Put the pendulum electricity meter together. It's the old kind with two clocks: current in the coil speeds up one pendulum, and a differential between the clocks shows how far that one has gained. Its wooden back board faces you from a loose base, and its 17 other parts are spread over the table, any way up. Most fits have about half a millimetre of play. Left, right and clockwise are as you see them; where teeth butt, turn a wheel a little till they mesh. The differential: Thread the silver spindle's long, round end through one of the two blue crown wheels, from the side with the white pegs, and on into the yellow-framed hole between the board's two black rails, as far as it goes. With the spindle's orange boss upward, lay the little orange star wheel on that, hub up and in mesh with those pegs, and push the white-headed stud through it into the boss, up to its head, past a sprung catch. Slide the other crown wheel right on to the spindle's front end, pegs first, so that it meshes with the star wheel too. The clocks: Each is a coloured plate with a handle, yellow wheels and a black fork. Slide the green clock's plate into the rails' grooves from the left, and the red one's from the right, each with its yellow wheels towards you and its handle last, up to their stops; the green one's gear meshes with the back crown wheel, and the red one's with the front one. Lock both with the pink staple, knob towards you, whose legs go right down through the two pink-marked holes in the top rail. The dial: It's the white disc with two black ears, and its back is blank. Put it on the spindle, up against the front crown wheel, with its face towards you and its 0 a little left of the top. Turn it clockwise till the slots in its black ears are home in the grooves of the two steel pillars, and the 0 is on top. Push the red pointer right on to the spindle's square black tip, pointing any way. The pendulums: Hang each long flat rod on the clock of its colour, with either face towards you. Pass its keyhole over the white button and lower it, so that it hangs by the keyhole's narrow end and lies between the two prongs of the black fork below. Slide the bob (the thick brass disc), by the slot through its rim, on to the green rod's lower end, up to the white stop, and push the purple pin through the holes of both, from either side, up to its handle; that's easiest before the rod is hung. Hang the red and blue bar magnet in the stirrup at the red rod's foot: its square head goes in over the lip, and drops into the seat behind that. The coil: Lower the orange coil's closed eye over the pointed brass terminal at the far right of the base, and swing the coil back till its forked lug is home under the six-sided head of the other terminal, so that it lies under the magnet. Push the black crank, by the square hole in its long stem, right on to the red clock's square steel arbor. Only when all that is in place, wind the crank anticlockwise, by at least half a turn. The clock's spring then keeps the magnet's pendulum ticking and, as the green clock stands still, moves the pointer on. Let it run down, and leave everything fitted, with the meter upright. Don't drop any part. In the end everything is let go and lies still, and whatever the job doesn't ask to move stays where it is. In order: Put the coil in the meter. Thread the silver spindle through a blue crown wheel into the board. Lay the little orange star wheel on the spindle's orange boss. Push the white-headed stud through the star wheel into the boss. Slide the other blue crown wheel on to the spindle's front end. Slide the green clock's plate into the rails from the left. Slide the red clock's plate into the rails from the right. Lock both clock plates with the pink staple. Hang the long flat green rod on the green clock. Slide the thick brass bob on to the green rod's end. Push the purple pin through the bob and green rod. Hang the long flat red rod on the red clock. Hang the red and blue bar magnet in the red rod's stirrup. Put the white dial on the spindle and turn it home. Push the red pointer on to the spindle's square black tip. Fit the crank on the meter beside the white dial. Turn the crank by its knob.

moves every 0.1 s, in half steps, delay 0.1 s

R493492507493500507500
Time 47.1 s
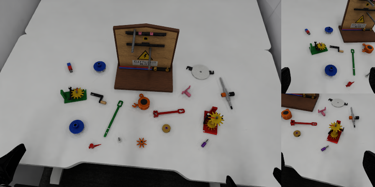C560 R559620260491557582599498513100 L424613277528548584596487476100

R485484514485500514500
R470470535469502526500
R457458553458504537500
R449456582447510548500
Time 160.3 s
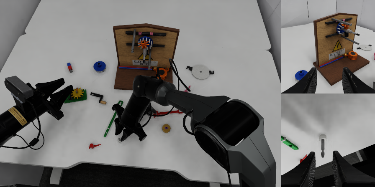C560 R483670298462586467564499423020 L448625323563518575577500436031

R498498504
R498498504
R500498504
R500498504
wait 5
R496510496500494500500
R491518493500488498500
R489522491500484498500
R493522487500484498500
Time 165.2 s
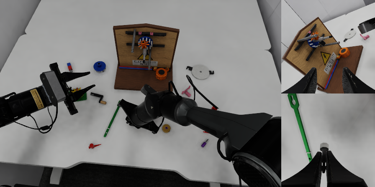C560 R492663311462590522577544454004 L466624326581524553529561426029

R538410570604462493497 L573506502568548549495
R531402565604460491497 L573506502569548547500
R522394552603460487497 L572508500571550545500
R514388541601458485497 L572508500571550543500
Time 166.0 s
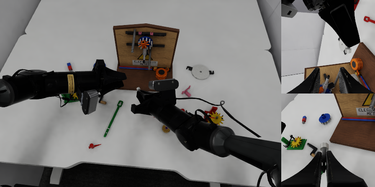C560 R499638323446543572583539540004 L489626326590535527467594488023

R500454500528490499497 L523506508511504507500
R500468502516496500497 L513502507506500503500
R502478504510498501497 L505500506
R503482506508500501497 L503498506
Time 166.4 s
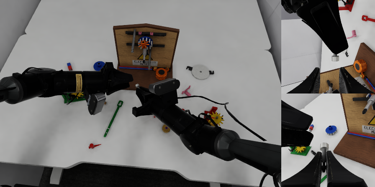C560 R498633323442535574581531549004 L493627326590537525463593495023

R503482506508500501497 L503498506
R503482506506500501497 L503498506
R503484506 L503498506
R500488504 L502498504
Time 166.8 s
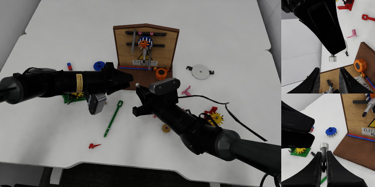C560 R498632323442533574581530550004 L493627326589537526463593496023

R500492502
R498494502
R498496502
hold
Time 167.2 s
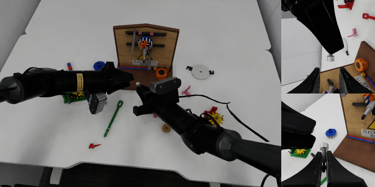C560 R499631323442532575581530550004 L493627327589537526463593496023

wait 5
L510504501
L519506504498500502500
L521508504
L519508504
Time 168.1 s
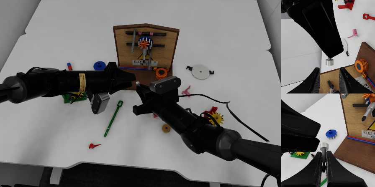C560 R499631323442532575581530551004 L495628327589537526463593496023

L517508504
L517508504
L515506504
L515506504
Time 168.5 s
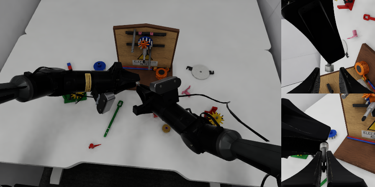C560 R499631323442532575581530551004 L498629328589538526462592495023

L509504505
L504502504
hold
hold
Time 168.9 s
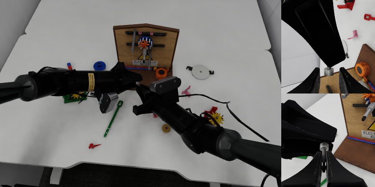C560 R499631323442532575581530551004 L499630328589538526462592495023

hold
L500496500
L500494500
L500496500
L500496498
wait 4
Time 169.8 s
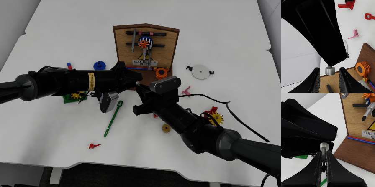C560 R499631323442532575581530551004 L499630329589538526462592495023

hold
hold
L498498498500500500477
L498500500500500500477
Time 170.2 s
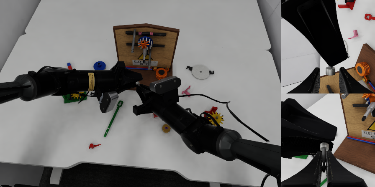C560 R499631324442532575581530551004 L499630328589538526462592495016

L500500498500500500490
L500500498500500500491
L500500498500500500491
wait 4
R500502500500500500516
R500502500500500500516
R502502500500500500511
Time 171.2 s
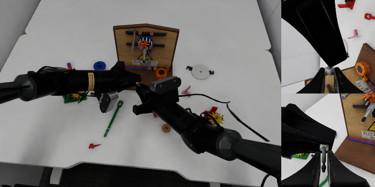C560 R499631324442532575581530551012 L499629328589538526462592495010

hold
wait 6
R507498491
R514494482
R519488474
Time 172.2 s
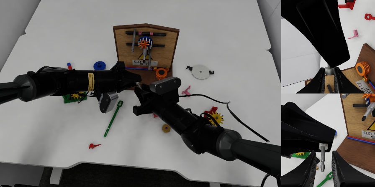C560 R499631323441532574581530551018 L499629328589538526462592495010

R523482471
R532480462 L484490498
R539480455 L465480494
R574480458504506496500 L451460507514494502491
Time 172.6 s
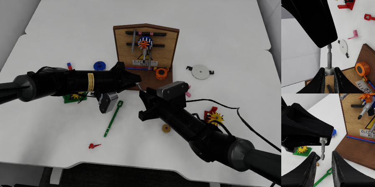C560 R503629318441531575581530551018 L498629328589538526462592495010

R603482467507512493500 L442446522527490505491
R631490470511518491500 L478440557546480515491
R643498468513522487500 L514442589561470526491
R639502467518522482500 L544456590561466540491
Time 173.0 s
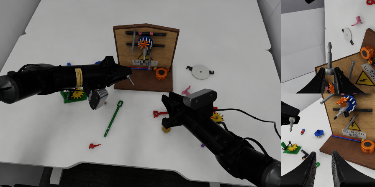C560 R521626313449530581586525546018 L493622332585537537458590507010

R629502468522520480500 L557464578553466547491
R605496481526510479500 L553484547535472546491
R582490491528500479500 L543496526525478544491
R552484496526492483500 L527490525522476540491
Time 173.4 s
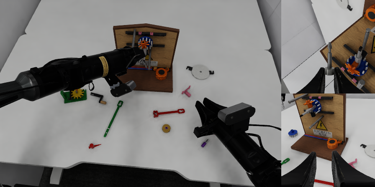C560 R543627309461525589592510537018 L502617342568542560435573523010

R534488498521490488500 L516478534526472535491
R516494498511492493500 L503456544534460539491
R508498499506496495500 L495438547541452542491
L484428534541444544491
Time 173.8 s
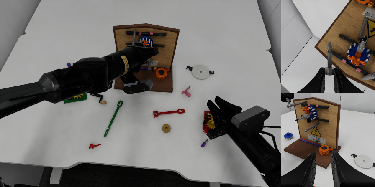C560 R549625309459518589591501542018 L506614346549545575418554521010

L474426519539440544491
L467438514533438545491
L463450512529436543491
L467488544520448532491
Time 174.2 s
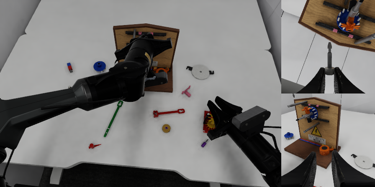C560 R549625308458518589591501542018 L505605349513537592405531501010

L472518571513458525491
L479536587510474515491
L478540591507482509491
L478528573507488505491
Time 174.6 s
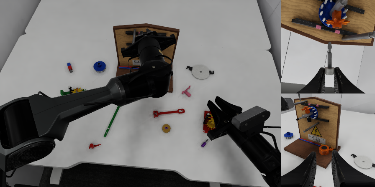C560 R549625309458518589591500542018 L503611359491533594403519484010

L484512556506492503491
L492496535506496501491
L498486518508500501491
L499480510506500501491
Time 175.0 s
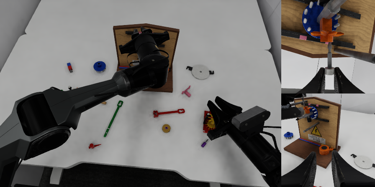C560 R549625309458518589591500542018 L500616366484532593404517478010

L499480508506500501491
L497482508506500501491
L497484508
L497486508
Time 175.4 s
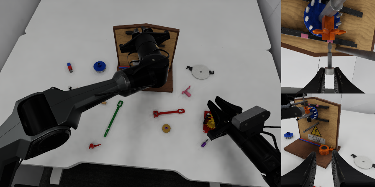C560 R549625309458518589591500542018 L500616367485531594404517479010

L498488504
L498492502
hold
hold
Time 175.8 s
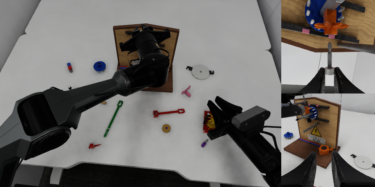C560 R549625309458518589591500542018 L500614367485530594404517479010

hold
L500504500
L500506498
L502510498500502502491
L502514498
L500514498
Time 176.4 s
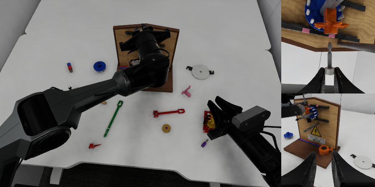C560 R549625309458518589591500542018 L500614367485529595403516480010

L498510498
L498508498
L498508498
L498506498
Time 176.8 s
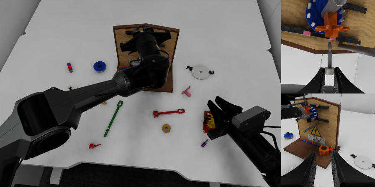C560 R549625309458518589591500542018 L501615367486529595403516481010

L498504498
hold
hold
hold
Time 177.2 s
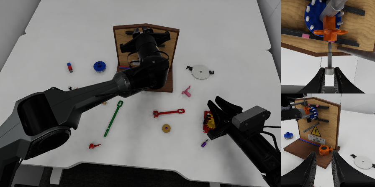C560 R549625309458518589591500542018 L500616367486529595403516481010

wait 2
L500502500
L500506500
L502510500
L502512500
L502512500498502500491
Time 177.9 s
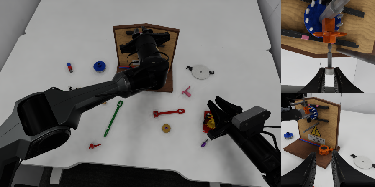C560 R549625309458518589591500542018 L500616367486529595403516480010

L504514500
L504512502
L502508500
L502506500
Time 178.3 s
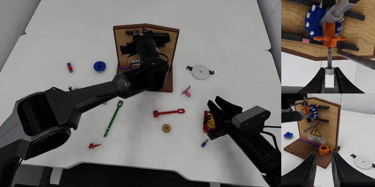C560 R549625309458518589591500542018 L501618367487530595403516481010

L502506500
L502506500
L500506500
L500506500
L500504500
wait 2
L502506500
L502508500
L502510502
